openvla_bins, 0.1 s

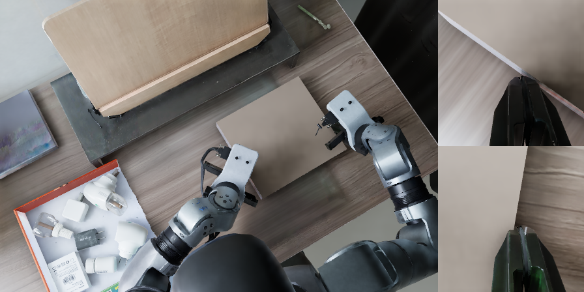R 236 -40 992, -33 -22 92, 78 -61 14, 0. L 37 43 979, 21 -41 89, 91 40 -3, 0. Camera 975, 0 -25 -97

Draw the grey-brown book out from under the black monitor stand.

133 127 128 128 128 130 0 132 127 129 128 129 132 0
